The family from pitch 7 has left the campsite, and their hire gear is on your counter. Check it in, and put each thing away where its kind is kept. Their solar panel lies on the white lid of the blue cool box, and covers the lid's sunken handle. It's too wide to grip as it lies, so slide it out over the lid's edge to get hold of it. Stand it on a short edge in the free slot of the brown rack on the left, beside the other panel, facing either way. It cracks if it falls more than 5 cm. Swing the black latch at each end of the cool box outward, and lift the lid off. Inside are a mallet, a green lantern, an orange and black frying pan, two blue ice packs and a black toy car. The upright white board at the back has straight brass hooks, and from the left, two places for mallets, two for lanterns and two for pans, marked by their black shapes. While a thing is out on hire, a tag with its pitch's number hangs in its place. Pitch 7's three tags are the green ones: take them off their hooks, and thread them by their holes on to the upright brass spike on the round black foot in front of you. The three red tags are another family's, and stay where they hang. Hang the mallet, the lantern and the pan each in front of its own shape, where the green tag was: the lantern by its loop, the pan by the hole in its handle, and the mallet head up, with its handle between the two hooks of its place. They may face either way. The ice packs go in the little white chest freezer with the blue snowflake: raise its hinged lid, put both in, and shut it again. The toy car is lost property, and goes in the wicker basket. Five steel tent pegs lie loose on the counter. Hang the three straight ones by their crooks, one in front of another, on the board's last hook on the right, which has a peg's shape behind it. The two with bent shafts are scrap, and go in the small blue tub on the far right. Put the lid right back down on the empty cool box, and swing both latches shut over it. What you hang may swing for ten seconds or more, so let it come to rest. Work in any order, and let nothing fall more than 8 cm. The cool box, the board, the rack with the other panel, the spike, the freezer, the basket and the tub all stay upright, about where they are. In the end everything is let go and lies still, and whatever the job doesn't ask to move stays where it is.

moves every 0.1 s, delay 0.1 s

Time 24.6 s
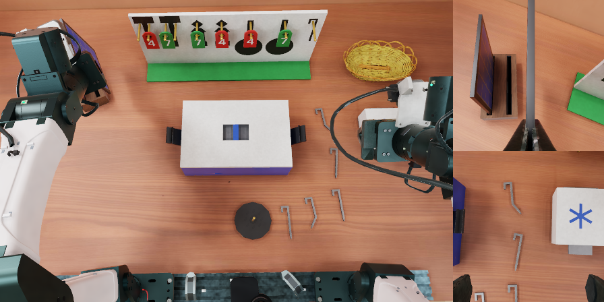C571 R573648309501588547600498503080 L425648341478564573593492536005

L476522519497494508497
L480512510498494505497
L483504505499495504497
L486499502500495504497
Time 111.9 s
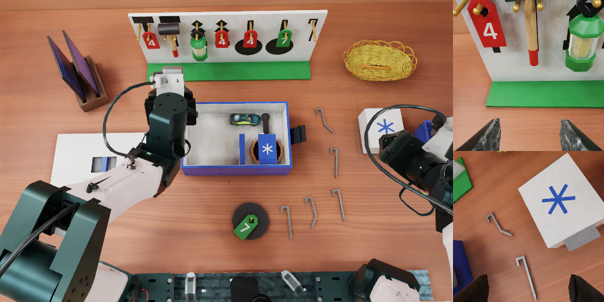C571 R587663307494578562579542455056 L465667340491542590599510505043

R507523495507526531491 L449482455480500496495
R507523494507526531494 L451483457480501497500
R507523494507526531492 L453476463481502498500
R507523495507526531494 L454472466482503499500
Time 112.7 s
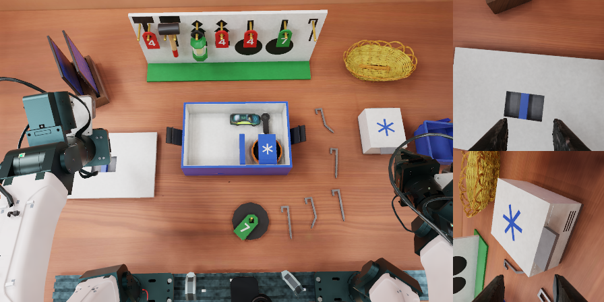C571 R597677305497563578518577439037 L428665306487589543599510510034

R499510497501508514500 L490541497481507496500
R497507497500504510500 L496545502483506495500
R497505498500502506500 L499534506488504496500
R497504498500501505500 L498524508493503497500
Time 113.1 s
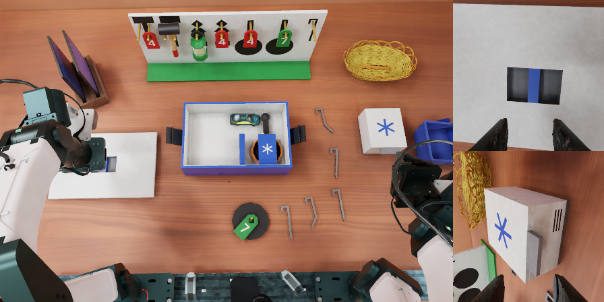C571 R598679304497562579504579438037 L424681302495598518600505503034

R497504498500501504500 L497507510
R497504498500500503500 L497498510502502500500
R497503499 L497493509504502500500
R498502499 L498493509504501500500
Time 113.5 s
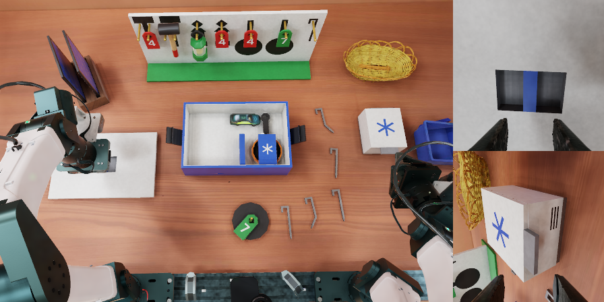C571 R598680304496562579501579438037 L424686303497599512600503502034

L498494507504501500500
L498494507504501500500
L498494506503501500500
L499495505
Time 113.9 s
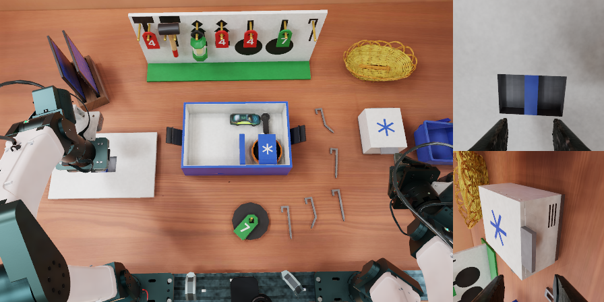C571 R597681304495562579500579438037 L424686304497599513600503502034

L499496503
L500498501
hold
hold
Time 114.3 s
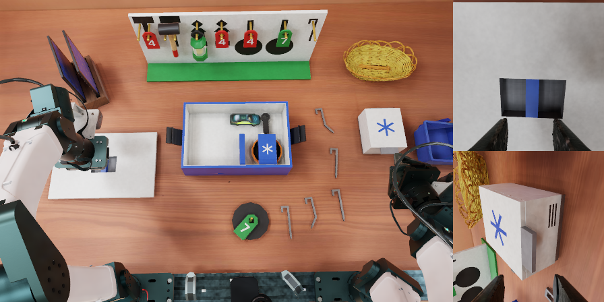C571 R597681304495562579500579438037 L424685304497599514600503501034

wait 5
R500503507
R500506513
R499511514
R499512513498500502500
R500510511
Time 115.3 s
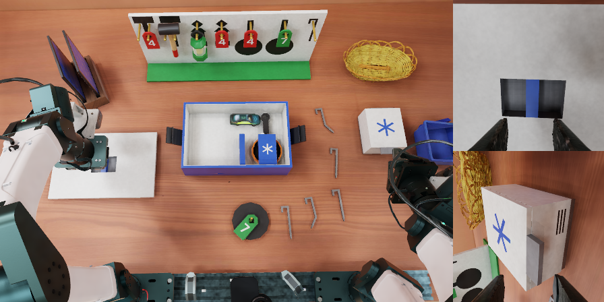C571 R598682308494560580501580440037 L424685305497599515600503501034

R501507510
R501502509
R502501509
R502500511
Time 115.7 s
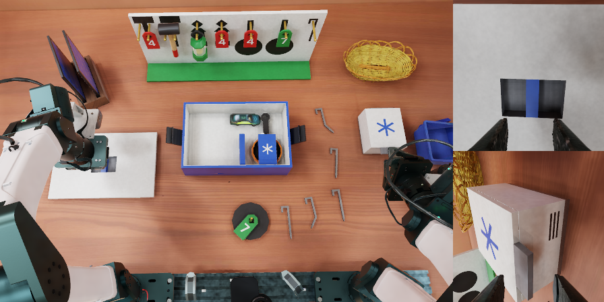C571 R597686309493561579500579439037 L424685305497599515600503501034

R502501512
R503501512
R504499510
R504496509
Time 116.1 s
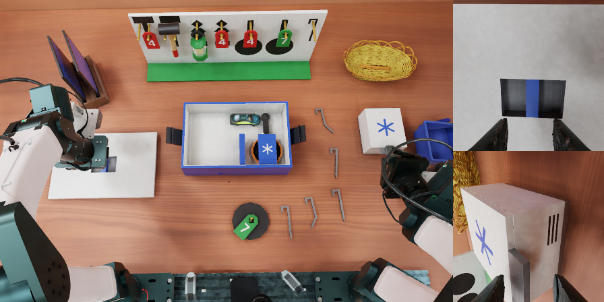C571 R597688311493562578500578438037 L424685305497599515600503501034

R504494509
R504493509
R504493509
R504493509
R503495506
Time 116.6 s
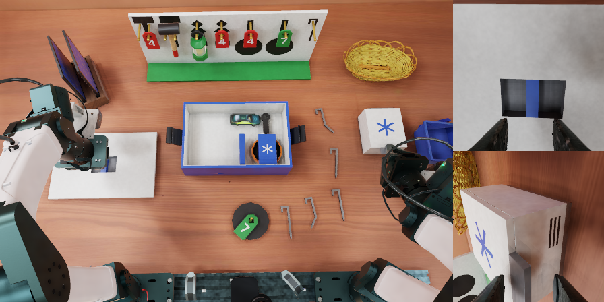C571 R597687312493562578500579438037 L424685305497599515600503501034

R502498503
hold
hold
R499496502
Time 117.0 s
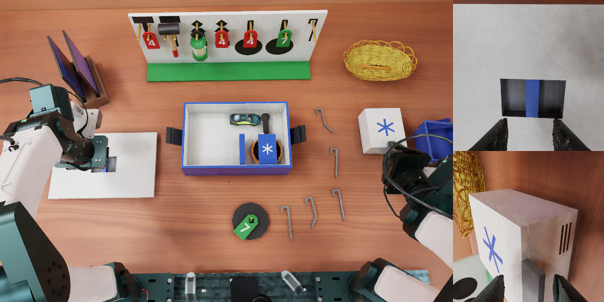C571 R598686313494561579500579439037 L424685305497599515600503501034

R499493504
R500487504498500500500
R501482503497500499500
R502474507497500498500
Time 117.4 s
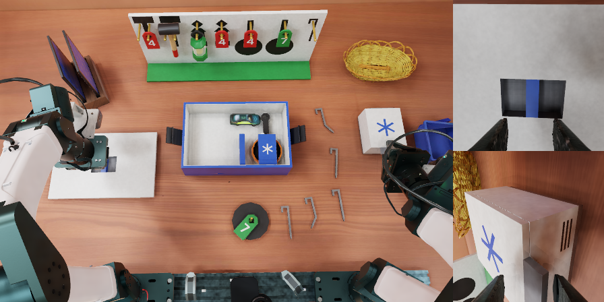C571 R597686313493565576499576435037 L424685305497599515600503501034

R502472511496500497500
R503470516495500497500
R504467521495500497500
R504465525495501497500
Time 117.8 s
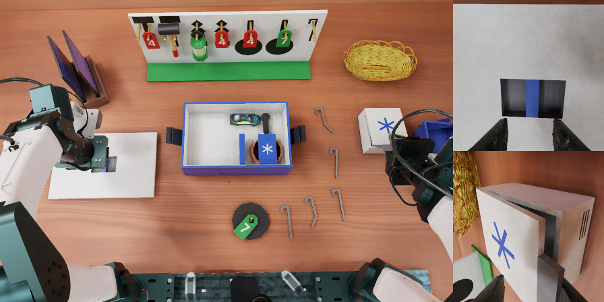C571 R597680316492572569500569428037 L424685305497599515600503501034

R504469525494501497500
R504475523491502498500
R504478522490502499500
R504480524490502499500
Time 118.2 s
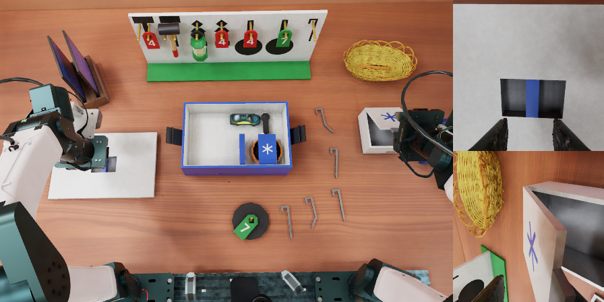C571 R596669325493578562501562421037 L424685305497599515600503501034

R504483524491502499500
R503488524490501499500
R503492523490501499500
R503495525490501498500
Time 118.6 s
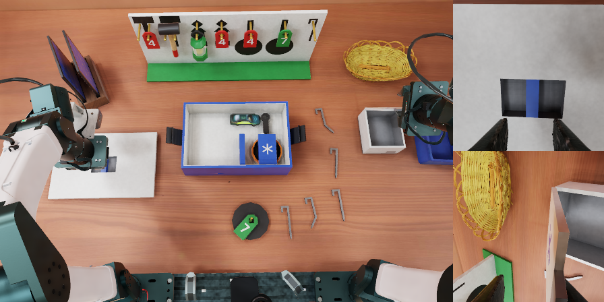C571 R596664333493585551501552414037 L424685305497599515600503501034

R503498525490502499500
R503500524490502499500
R503501523490502499500
R503501521490501499500
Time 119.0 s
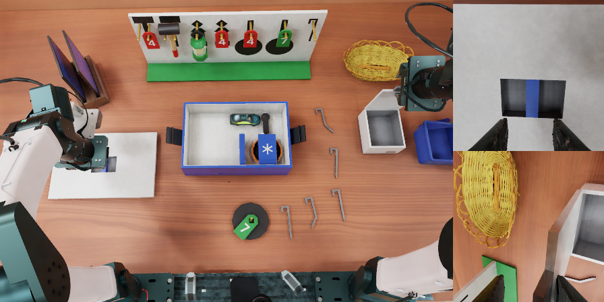C571 R596662342494591541502541409037 L424685305497599515600503501034

R503501519492501499500
R502502514494501499500
R502503510495501499500
R502504508495501499500
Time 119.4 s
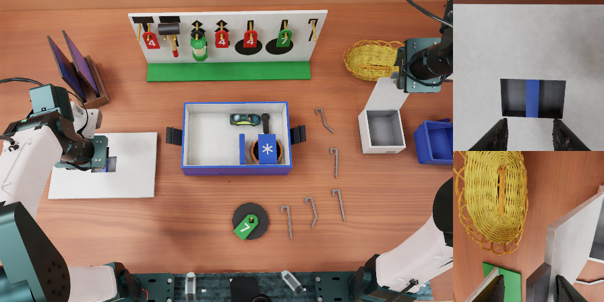C571 R597662349494594533502534406037 L424685305497599515600503501034

R502504507495501500500
R501505505495501500500
R501505505495501500500
R500505505495501500500
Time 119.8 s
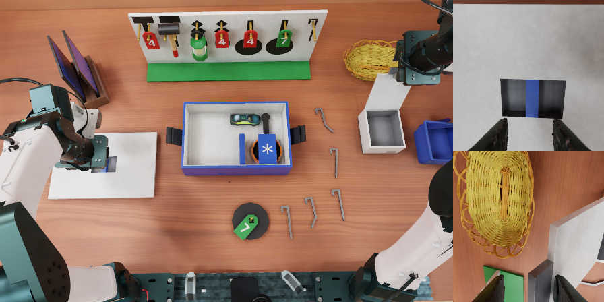C571 R597662352495595530502530405037 L424685305497599515600503501034

R501505506495501500500
R501506503496501500500
R501505500
R501505497
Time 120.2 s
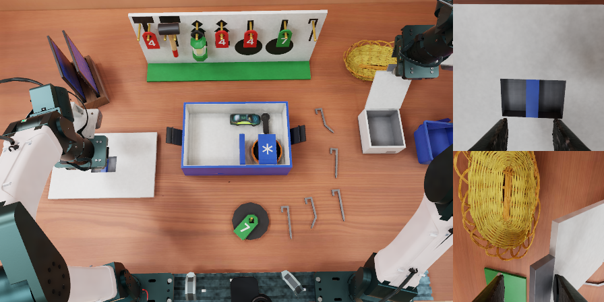C571 R597663355495596527501527404037 L424685305497599515600503501034

R501504497
R500504497
R500504497
R500504498
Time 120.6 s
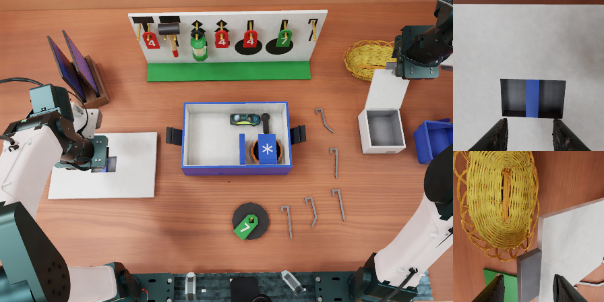C571 R597663354495596527501527404037 L424685305497599515600503501034

R501503499
hold
hold
hold
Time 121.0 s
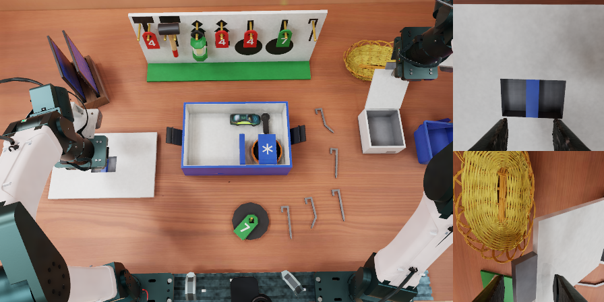C571 R597664354495597525501525403037 L424685305497599515600503501034

hold
R500491499
R500483499
R490477498
R480477497
R463483488503493497500
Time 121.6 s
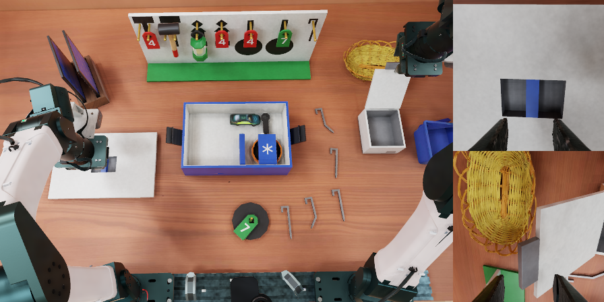C571 R595660353495597524501524403037 L424685305497599515600503501034

R453482482506487495500
R452486471508479491500
R456490467510472488500
R460498463510468486506
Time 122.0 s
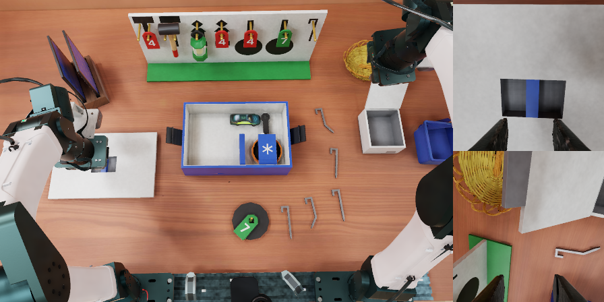C571 R579659348496596527517527405037 L424685305497599515600503501034

R461504462508465485506
R460506462508464484507
R460506463509463484500
R461506462509463484505
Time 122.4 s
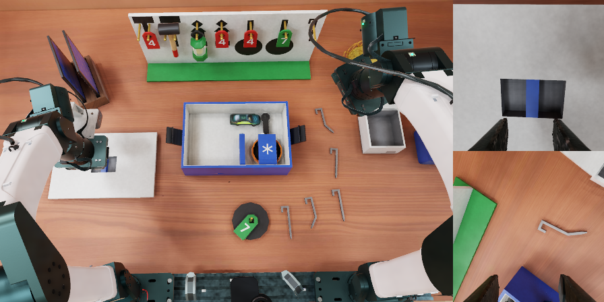C571 R564661337497594534552531420045 L424685305497599515600503501034

R462506463509463484500
R462507464509463483505
R462508464509463483500
R462509464509464484505
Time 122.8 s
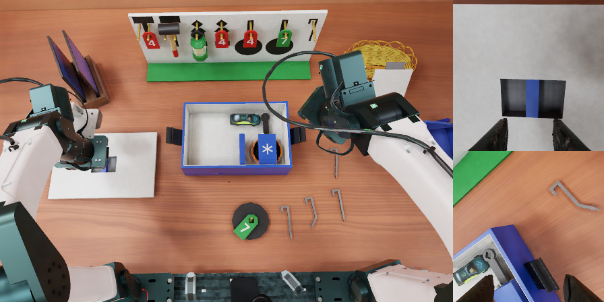C571 R547665325495591541582527450051 L424685305497599515600503501034

R462509465510464484500
R462515472506468485500
R463521479502472486500
R472522490499480489500
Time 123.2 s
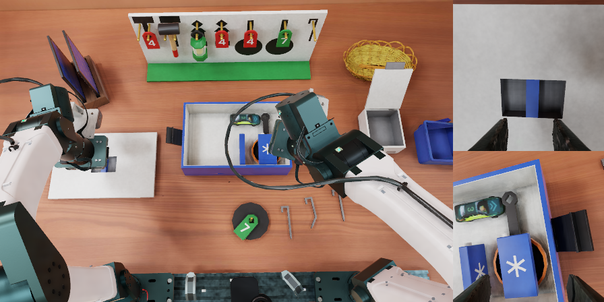C571 R531668314491589545598517486055 L424685305497599515600503501034

R480525495496487490500
R491514500498493494500
R494501503502496498500
R497494504503498500500
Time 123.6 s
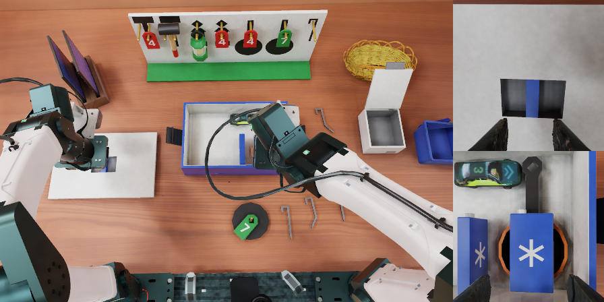C571 R525677311494592539600507499055 L424685305497599515600503501034

R497494504503498501500
R497494504503498501500
R498495503503498501500
R499496502
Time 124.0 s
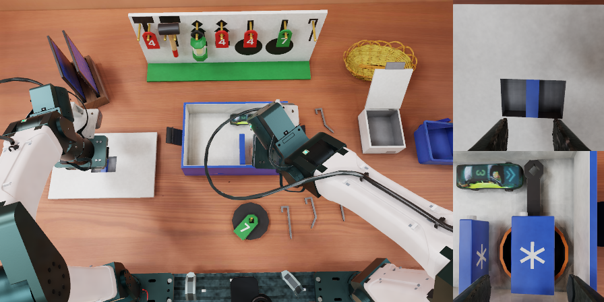C571 R525676312494591540600507500055 L424685305497599515600503501034

R499496501
R500497500
R500497500
R500497500
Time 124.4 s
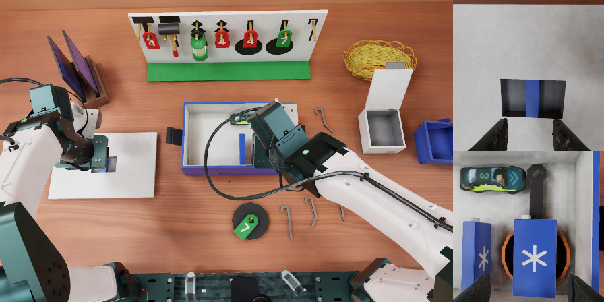C571 R524676312493591541600507501055 L424685305497599515600503501034

R501498499
hold
hold
R501502498
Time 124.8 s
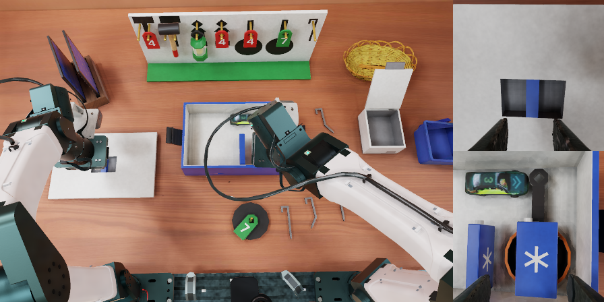C571 R524674313492590542600508501055 L424685305497599515600503501034

R501503498
R501503498
R502511501497501498500
R503519504495501496500
R503526505493501495500
R502528506492501494500
R500522507494501495500
